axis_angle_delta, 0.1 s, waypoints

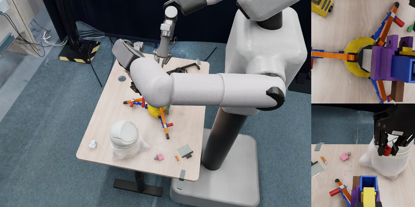R 353 -128 297, 4 87 -50, 100 -4 2, 14. L 402 12 256, -19 -12 -97, -98 -7 20, 22. Camera 214 696 1121, 11 -59 -80, -98 -19 0

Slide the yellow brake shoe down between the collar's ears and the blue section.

right position: 0.0 0.0 -0.7; rotation: 0.58 0.81 0.00 0.3; gripper: 0.0
left position: 0.0 0.1 0.0; rotation: -0.13 0.13 0.98 0.3; gripper: 1.1
